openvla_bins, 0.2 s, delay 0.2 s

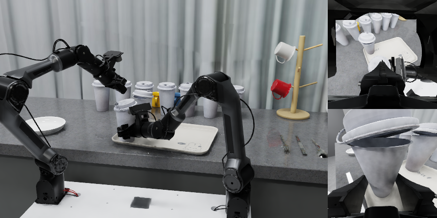R -139 72 1294, -63 -1 78, 77 -19 61, 67. L -152 -74 1232, 55 48 69, 71 18 -68, 0. Camera 513, 0 -95 -30

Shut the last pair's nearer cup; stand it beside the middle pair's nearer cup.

128 129 128 128 128 128 162 128 129 128 128 129 129 0
